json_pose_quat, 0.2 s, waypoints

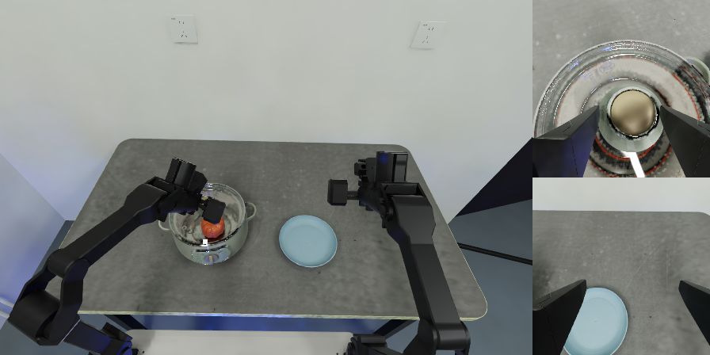R 357 -296 306, 76 2 -64, 2 -100 -1, 86. L 381 130 191, 57 -25 -79, -40 -92 0, 55. Camera -100 -50 848, 67 -1 -74, 1 -100 2
{"right": {"position": [0.357, -0.296, 0.306], "rotation": [0.006, -0.907, -0.006, -0.422], "gripper": 0.086}, "left": {"position": [0.381, 0.130, 0.191], "rotation": [0.067, 0.925, -0.194, 0.320], "gripper": 0.055}}

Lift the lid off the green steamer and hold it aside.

{"left": {"position": [0.387, 0.127, 0.181], "rotation": [0.068, 0.925, -0.197, 0.316], "gripper": 0.061}}
